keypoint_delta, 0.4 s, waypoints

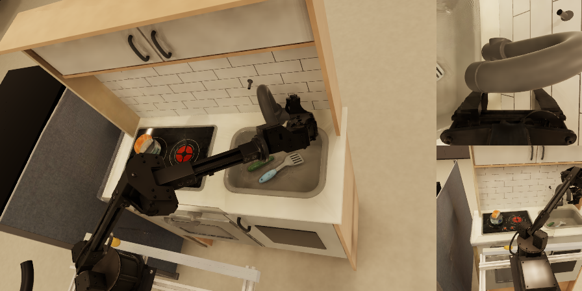R -82 606 418, -11 66 74, 17 -72 67, 52. Camera 767, -34 80 50, 92 40 0

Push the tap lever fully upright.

done
